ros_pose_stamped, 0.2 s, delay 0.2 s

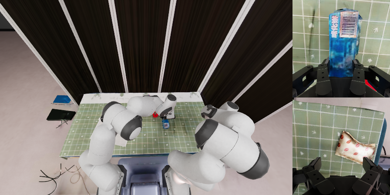R 324 -546 164, 0 1 -100, -99 -14 0, 85. L 445 -195 100, 4 -1 -100, -10 99 -1, 39. Camera -94 2 1080, 63 -1 -78, 0 -100 2
right_pose: {position: {x: 0.3238, y: -0.5463, z: 0.1645}, orientation: {x: -0.754, y: 0.657, z: 0.003, w: 0.002}}
right_gripper: {position: 0.0849}
left_pose: {position: {x: 0.4448, y: -0.1947, z: 0.1001}, orientation: {x: -0.052, y: 0.998, z: -0.004, w: 0.019}}
left_gripper: {position: 0.0394}

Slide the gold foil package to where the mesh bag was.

right_pose: {position: {x: 0.3239, y: -0.5462, z: 0.1645}, orientation: {x: -0.754, y: 0.657, z: 0.004, w: 0.002}}
left_pose: {position: {x: 0.4272, y: -0.1834, z: 0.1125}, orientation: {x: -0.057, y: 0.998, z: -0.003, w: -0.003}}
left_gripper: {position: 0.0391}
